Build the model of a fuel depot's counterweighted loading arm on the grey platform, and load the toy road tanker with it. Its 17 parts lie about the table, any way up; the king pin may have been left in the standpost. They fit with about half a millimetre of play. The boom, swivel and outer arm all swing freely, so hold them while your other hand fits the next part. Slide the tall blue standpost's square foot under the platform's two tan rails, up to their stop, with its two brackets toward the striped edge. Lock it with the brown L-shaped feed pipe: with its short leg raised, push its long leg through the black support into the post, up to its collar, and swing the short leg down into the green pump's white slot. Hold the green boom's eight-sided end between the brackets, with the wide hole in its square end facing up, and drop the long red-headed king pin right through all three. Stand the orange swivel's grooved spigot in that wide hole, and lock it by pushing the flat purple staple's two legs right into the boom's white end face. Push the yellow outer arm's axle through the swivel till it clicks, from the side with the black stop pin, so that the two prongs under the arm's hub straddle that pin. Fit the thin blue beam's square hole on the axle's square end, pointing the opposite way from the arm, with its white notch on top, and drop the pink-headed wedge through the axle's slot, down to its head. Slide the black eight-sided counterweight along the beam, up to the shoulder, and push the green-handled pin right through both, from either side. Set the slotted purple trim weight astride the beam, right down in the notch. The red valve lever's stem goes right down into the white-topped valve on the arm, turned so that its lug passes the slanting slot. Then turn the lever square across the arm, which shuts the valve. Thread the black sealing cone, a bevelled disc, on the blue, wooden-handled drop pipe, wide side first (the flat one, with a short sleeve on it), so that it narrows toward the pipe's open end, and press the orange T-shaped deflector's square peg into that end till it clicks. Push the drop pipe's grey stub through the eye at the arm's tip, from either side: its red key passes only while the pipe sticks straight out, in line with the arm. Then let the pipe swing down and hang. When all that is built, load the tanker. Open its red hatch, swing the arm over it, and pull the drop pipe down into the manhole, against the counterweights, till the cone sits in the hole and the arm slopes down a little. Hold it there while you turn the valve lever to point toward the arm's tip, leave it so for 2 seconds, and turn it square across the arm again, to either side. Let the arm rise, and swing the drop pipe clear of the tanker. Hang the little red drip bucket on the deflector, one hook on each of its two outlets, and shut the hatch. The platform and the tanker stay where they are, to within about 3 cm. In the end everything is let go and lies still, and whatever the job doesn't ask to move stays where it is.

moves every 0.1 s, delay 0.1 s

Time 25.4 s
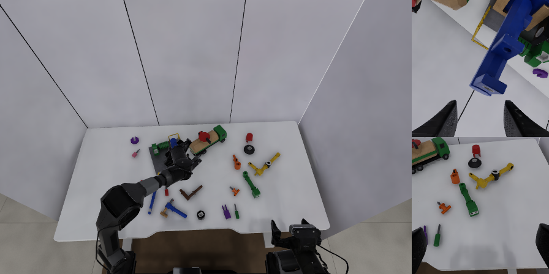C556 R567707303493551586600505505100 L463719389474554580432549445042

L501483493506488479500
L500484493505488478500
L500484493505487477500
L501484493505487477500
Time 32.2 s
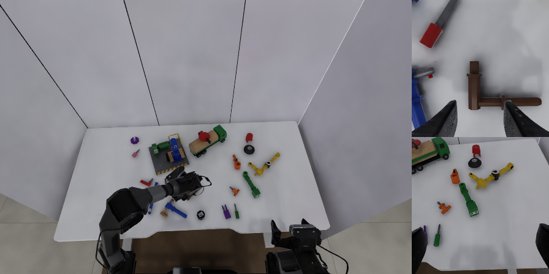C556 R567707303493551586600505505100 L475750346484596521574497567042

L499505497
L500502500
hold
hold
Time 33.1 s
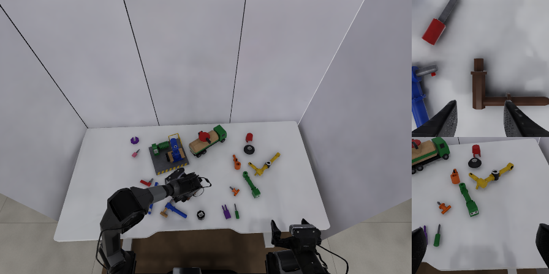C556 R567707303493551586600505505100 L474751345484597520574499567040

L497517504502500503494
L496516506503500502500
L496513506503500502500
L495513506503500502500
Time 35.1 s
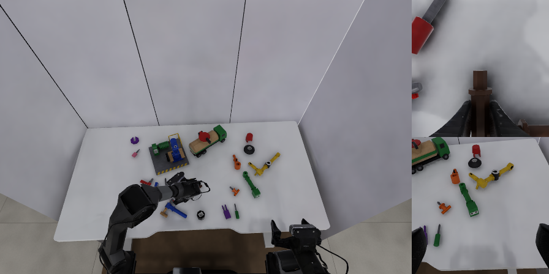C556 R567707303493551586600505505100 L472764347480595523574500567015

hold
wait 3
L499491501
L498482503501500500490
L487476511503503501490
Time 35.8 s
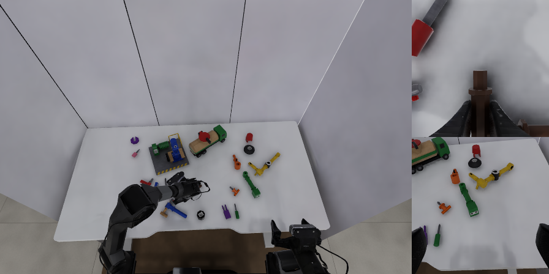C556 R567707303493551586600505505100 L471764348480595523575500566015

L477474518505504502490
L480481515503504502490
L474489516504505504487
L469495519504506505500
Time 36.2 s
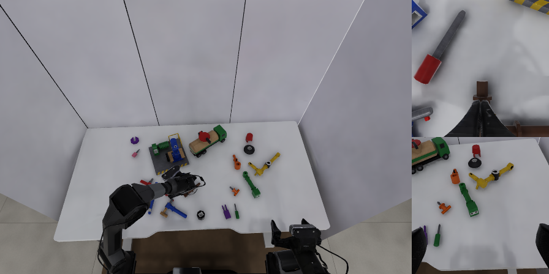C556 R567707303493551586600505505100 L466757353480594527577498564000

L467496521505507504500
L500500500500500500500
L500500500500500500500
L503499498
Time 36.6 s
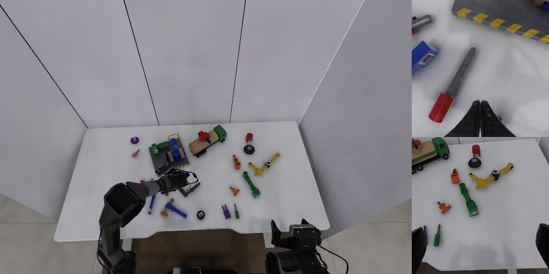C556 R567707303493551586600505505100 L460757357478593530579499562000

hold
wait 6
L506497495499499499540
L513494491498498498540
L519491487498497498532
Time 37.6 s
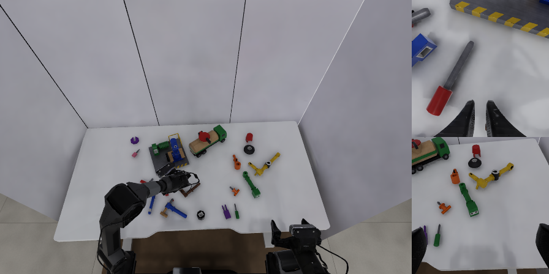C556 R567707303493551586600505505100 L460757356478593529579500562020

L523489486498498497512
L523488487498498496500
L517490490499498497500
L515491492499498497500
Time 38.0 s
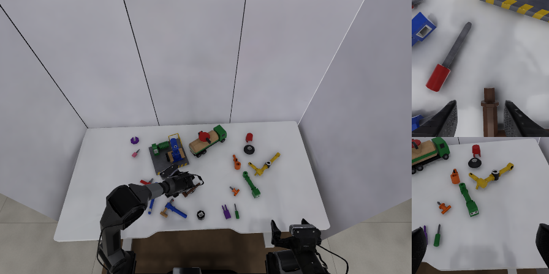C556 R567707303493551586600505505100 L465755352479594526577500563042

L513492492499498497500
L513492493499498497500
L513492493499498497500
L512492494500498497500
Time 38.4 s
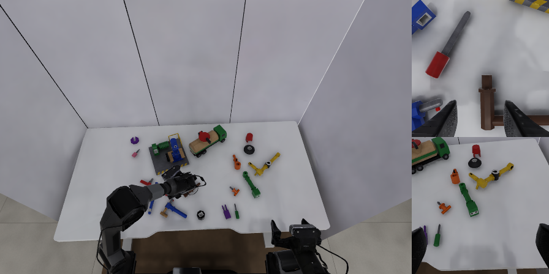C556 R567707303493551586600505505100 L467754350479595525577500564042

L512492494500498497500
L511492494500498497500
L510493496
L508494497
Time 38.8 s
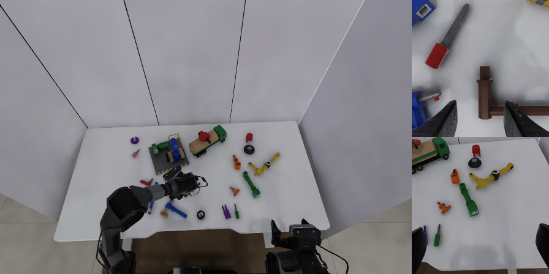C556 R567707303493551586600505505100 L469753349480595524576500565042

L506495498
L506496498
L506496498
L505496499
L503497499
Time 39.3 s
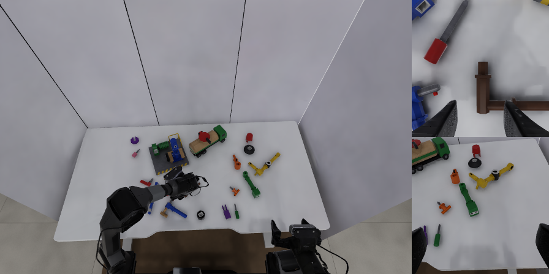C556 R567707303493551586600505505100 L471752348481595524576498565042

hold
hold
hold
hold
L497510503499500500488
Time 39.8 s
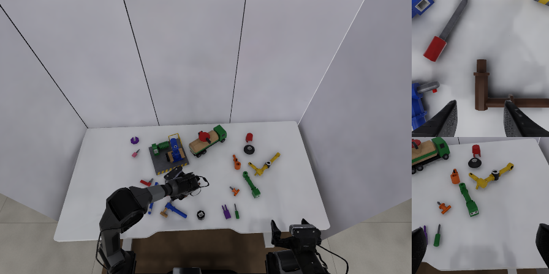C556 R567707303493551586600505505100 L471751348481595524576498565042

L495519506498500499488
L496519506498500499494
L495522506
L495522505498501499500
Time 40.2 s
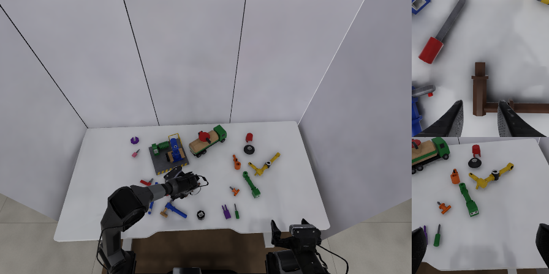C556 R567707303493551586600505505100 L471754349482596523575497566031

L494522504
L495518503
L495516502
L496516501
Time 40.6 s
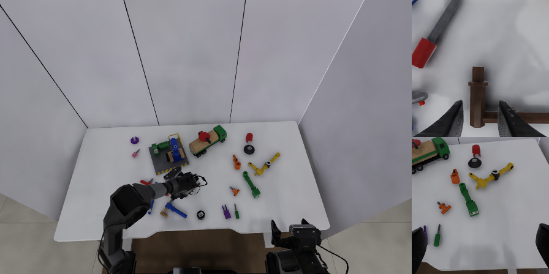C556 R567707303493551586600505505100 L470758351484596523575497566031

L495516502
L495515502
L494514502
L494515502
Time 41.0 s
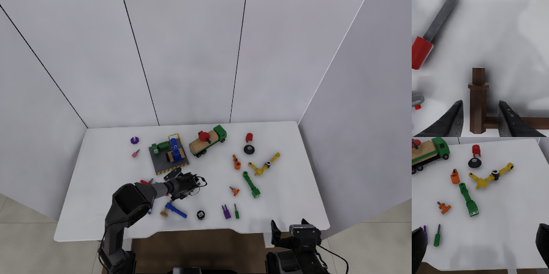C556 R567707303493551586600505505100 L470761351484596522575497566031

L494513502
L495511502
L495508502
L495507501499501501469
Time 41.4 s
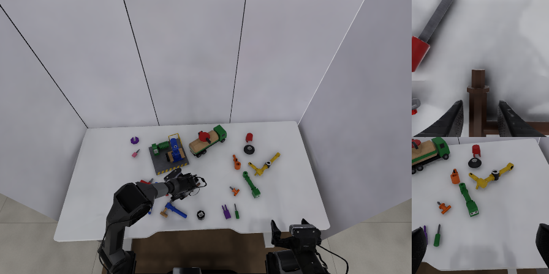C556 R567707303493551586600505505100 L470763351484596522575497566031

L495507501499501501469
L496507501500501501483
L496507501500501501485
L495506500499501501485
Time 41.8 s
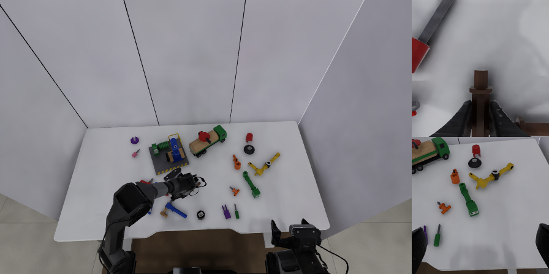C556 R567707303493551586600505505100 L470763351484596522575497566015

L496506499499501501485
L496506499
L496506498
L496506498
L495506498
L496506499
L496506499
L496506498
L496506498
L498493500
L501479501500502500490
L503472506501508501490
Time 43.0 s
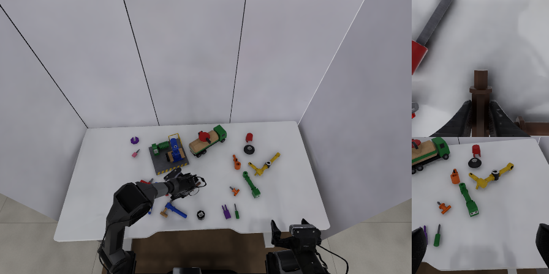C556 R567707303493551586600505505100 L469762352484596522577498564015

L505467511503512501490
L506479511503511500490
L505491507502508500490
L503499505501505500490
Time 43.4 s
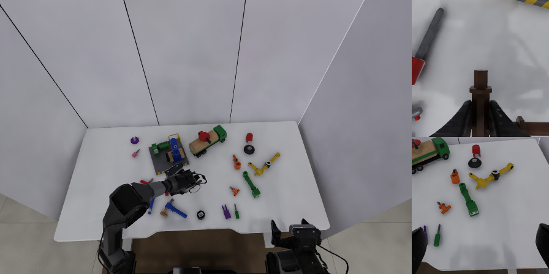C556 R567707303493551586600505505100 L470757354486596525583498556015

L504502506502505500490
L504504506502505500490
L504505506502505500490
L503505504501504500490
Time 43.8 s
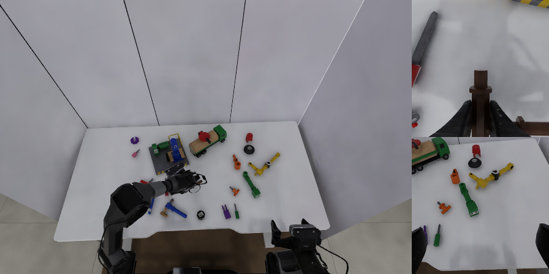C556 R567707303493551586600505505100 L471758355486595527585498553015

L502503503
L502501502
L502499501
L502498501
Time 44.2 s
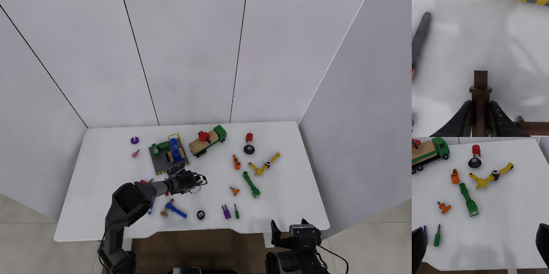C556 R567707303493551586600505505100 L471759355486595527586498551015

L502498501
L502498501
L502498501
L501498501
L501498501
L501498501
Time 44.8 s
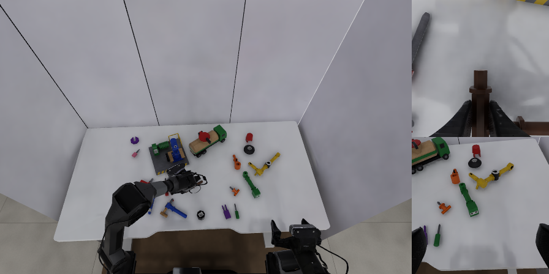C556 R567707303493551586600505505100 L471759356486595527586498551015

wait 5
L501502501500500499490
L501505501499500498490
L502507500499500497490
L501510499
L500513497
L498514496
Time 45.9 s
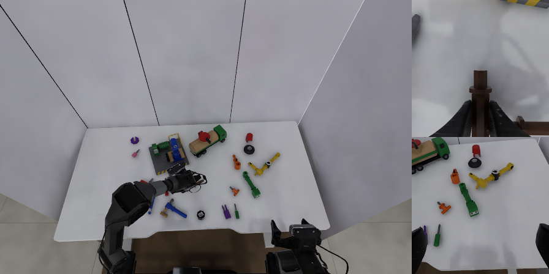C556 R567707303493551586600505505100 L473760357490595528587495549015

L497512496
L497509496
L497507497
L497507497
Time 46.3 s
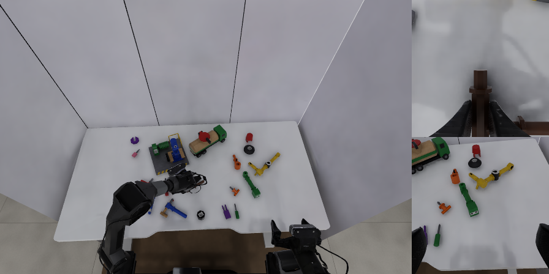C556 R567707303493551586600505505100 L473762357490595528587495549015

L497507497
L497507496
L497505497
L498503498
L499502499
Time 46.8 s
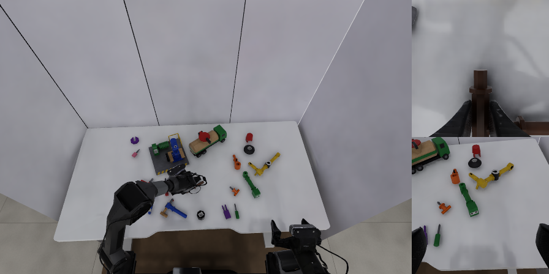C556 R567707303493551586600505505100 L472763356489596527587496550015

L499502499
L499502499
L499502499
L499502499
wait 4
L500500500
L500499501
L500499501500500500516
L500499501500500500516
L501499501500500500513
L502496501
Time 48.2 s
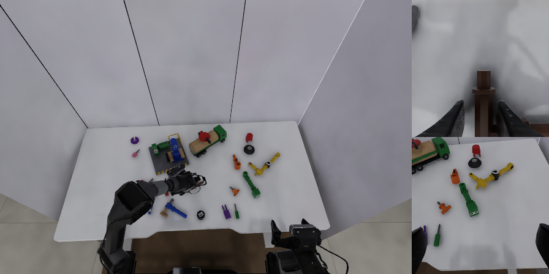C556 R567707303493551586600505505100 L471764356488596526586497550029

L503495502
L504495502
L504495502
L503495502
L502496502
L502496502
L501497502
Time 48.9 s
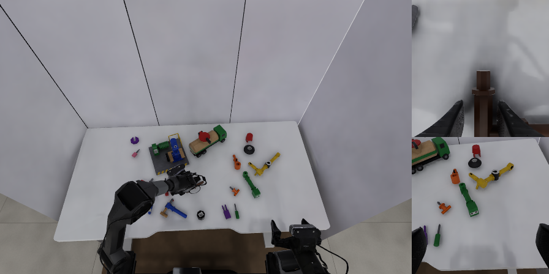C556 R567707303493551586600505505100 L472764356489596526586496551030

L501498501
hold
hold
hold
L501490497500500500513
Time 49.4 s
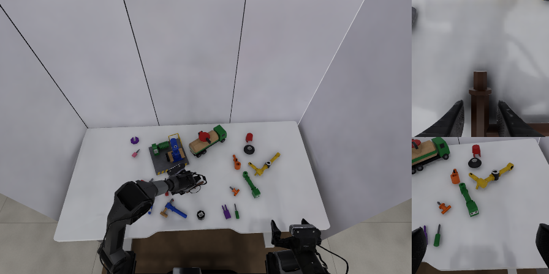C556 R567707303493551586600505505100 L472763357489596527586495551030

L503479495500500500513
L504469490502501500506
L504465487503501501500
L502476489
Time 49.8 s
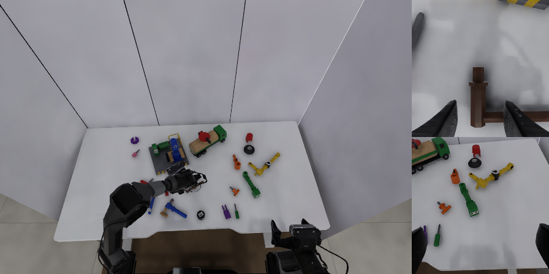C556 R567707303493551586600505505100 L473756356491595529586493551042

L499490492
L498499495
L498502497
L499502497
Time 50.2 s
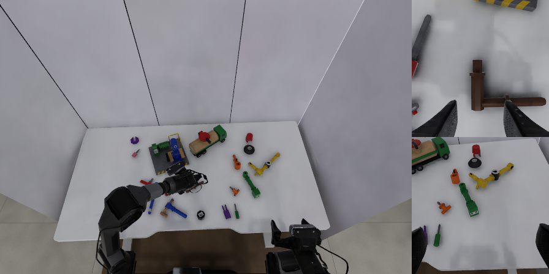C556 R567707303493551586600505505100 L474751354490595530586493550042

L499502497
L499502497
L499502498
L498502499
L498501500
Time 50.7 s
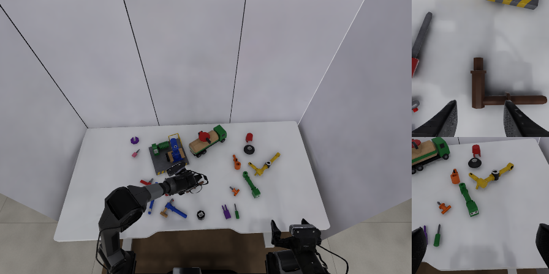C556 R567707303493551586600505505100 L474751353490595530586493550042

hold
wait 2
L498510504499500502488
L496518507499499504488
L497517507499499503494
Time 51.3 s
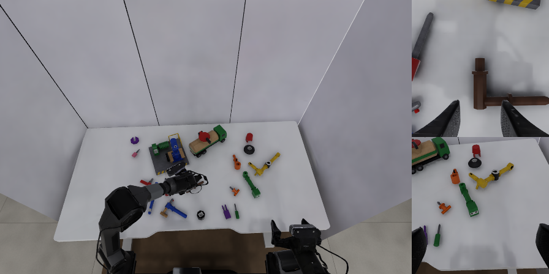C556 R567707303493551586600505505100 L473752353488595529586495550034

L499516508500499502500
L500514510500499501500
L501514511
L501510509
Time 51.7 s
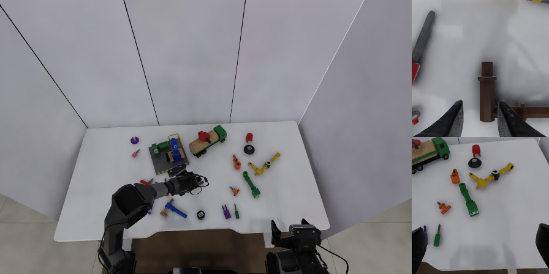C556 R567707303493551586600505505100 L471758354483595527586501550031

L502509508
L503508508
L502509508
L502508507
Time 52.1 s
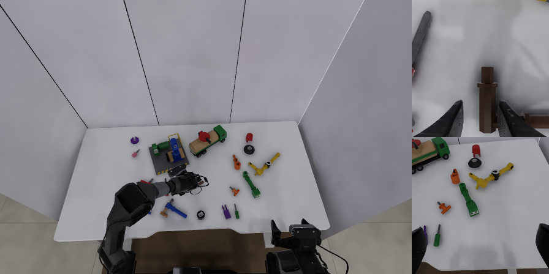C556 R567707303493551586600505505100 L471761355483595527586501550031

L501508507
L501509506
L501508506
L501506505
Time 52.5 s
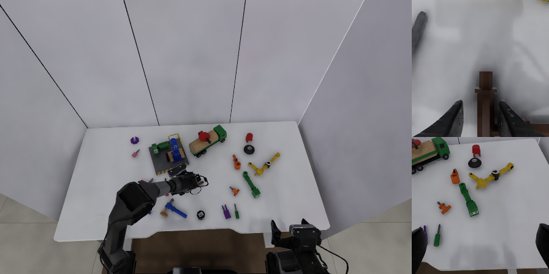C556 R567707303493551586600505505100 L471763356483595528586501550031

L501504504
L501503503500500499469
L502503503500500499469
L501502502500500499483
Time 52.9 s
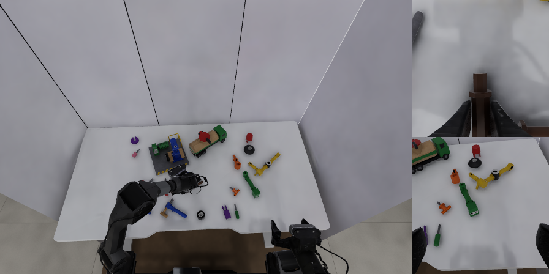C556 R567707303493551586600505505100 L471763357483595528586500550016

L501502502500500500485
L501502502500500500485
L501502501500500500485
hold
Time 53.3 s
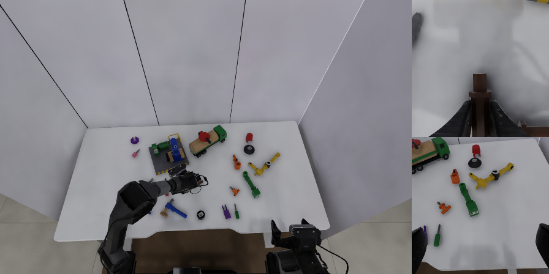C556 R567707303493551586600505505100 L471763357484595528586500551015

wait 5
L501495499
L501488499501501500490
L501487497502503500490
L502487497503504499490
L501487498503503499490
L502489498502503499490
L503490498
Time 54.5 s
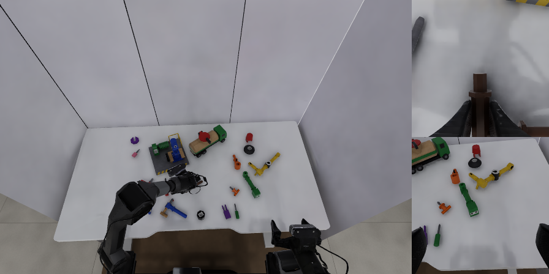C556 R567707303493551586600505505100 L470762357484594529587500549015

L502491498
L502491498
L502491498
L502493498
